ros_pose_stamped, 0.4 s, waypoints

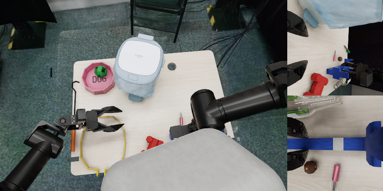R 234 -247 28, 1 -21 -98, 100 5 0, 26. L 327 119 83, 9 -92 -37, -100 -9 0, 56. Camera 153 33 914, 31 -3 -95, -9 -100 0
right_pose: {position: {x: 0.2339, y: -0.2472, z: 0.0277}, orientation: {x: 0.685, y: 0.720, z: -0.073, w: 0.078}}
right_gripper: {position: 0.0259}
left_pose: {position: {x: 0.3273, y: 0.1189, z: 0.0827}, orientation: {x: 0.612, y: -0.559, z: 0.414, w: 0.376}}
left_gripper: {position: 0.0560}

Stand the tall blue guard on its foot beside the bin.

right_pose: {position: {x: 0.2412, y: -0.2251, z: 0.0823}, orientation: {x: 0.688, y: 0.724, z: -0.030, w: 0.032}}
right_gripper: {position: 0.0000}
left_pose: {position: {x: 0.3290, y: 0.1196, z: 0.0835}, orientation: {x: 0.612, y: -0.559, z: 0.416, w: 0.374}}
left_gripper: {position: 0.0563}
